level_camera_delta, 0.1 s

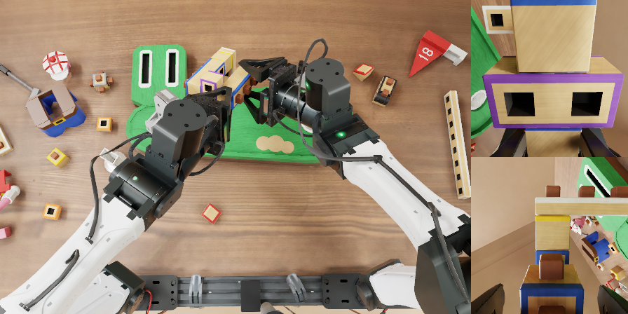R 12 680 353, -76 32 56, -1 87 -50, 63. L -22 649 298, 43 45 79, 1 -87 49, 32. Camera 907, -1 96 28, 100 1 0

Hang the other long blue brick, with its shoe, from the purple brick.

R500500500500500500497 L500500500500500500487
